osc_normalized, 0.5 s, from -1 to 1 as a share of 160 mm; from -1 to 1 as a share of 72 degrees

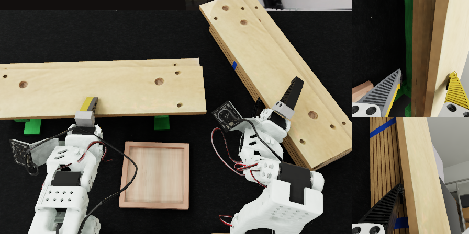R 262 -190 89, 93 -24 -27, 12 -50 86, 70. L 208 114 91, 77 -1 -63, 63 -1 77, 45. Camera -13 -6 573, 43 -3 -90, 0 -100 3

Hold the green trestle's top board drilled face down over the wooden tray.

[0.091, 0.178, 0.075, 0.271, -0.071, 0.035, 0.02, 0.062, 0.000, 0.175, -0.002, -0.203, 0.000, 0.48]
